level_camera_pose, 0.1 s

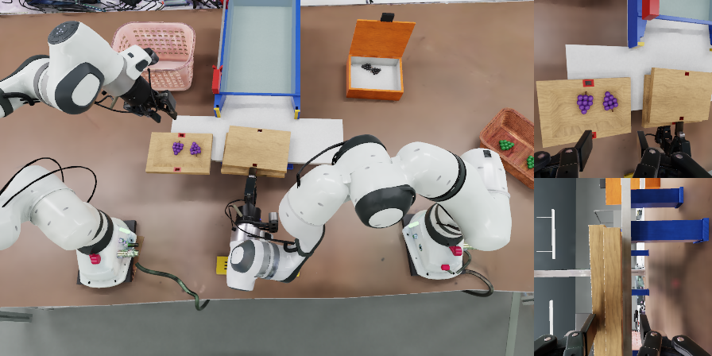R -59 1133 473, 9 -1 100, 0 100 1, 49. L -292 931 563, 34 94 -1, 94 -34 -3, 51. Camera 1267, -1 93 38, 100 1 0
R485783368509499600500600501049 L427733391534594499594466497051

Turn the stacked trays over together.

R485780367507500600500600500048
